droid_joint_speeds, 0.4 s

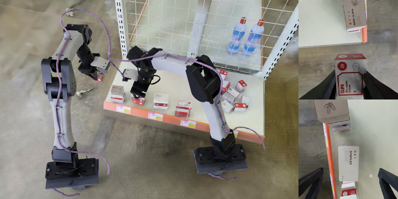R joints 42 119 95 -53 -6 -24, 324 4 94, 10 23 -97, 91 -40 0, 83. L joints -10 126 116 -85 15 103, 395 196 139, -12 -23 -97, -92 39 2, 34. Camera -377 32 1050, 56 -6 -83, -10 -99 0

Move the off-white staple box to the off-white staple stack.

[0.00, 0.04, -0.06, 0.10, 0.00, -0.01, 0.30, 0.00, 0.00, 0.00, 0.00, 0.00, 0.00, 1.00]
